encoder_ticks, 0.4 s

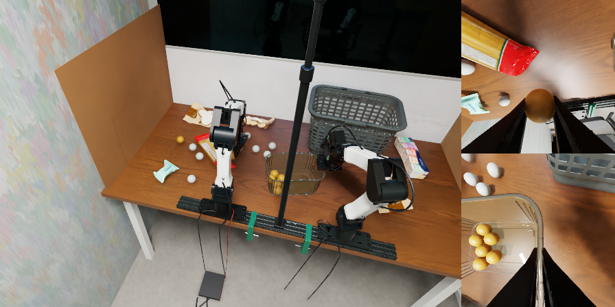R joints 20 71 41 -29 -5 7, 282 -136 122, 47 25 -85, 27 -95 -13, 7. L joints 2 95 71 -76 -2 20, 249 268 130, -16 5 -99, -30 -95 0, 34. Camera -691 41 1022, 71 18 -68, 25 -97 0
2274,2850,2515,1723,1995,2127,7,2067,3125,2853,1181,2022,2279,34

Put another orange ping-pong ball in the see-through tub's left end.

2275,2853,2515,1715,1996,2127,0,1889,3123,2909,1110,2007,2260,27
